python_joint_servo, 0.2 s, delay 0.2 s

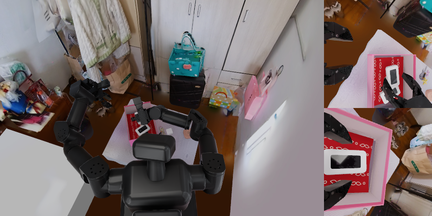R joints -70 -7 82 -76 -114 33 -62, 525 118 76, 50 18 -85, 32 -95 0, 58. L joints -71 45 -57 -61 3 22 -86, 587 316 170, 8 -42 -90, -98 -19 0, 25. Camera -184 -10 1304, 53 -2 -84, -3 -100 1
right.servo_j([-1.230, -0.130, 1.430, -1.318, -1.992, 0.568, -1.084])
right.gripper.move(0.058)
left.servo_j([-1.246, 0.779, -1.002, -1.072, 0.051, 0.385, -1.492])
left.gripper.move(0.025)

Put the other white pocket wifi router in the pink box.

right.servo_j([-1.221, -0.093, 1.467, -1.229, -1.936, 0.567, -0.993])
right.gripper.move(0.016)
left.gripper.move(0.026)
